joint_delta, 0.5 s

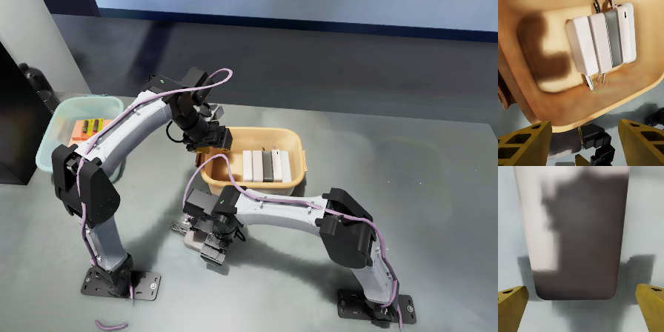R joints 73 123 98 -57 0 0, 128 84 48, 4 12 -99, 96 -28 0, 94. L joints -26 103 102 -73 20 -23, 323 115 211, 10 -42 -90, -13 -90 41, 58. Camera -177 5 863, 57 2 -82, 8 -100 3

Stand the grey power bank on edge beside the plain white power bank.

R504520476566502509501 L502510496494505501499
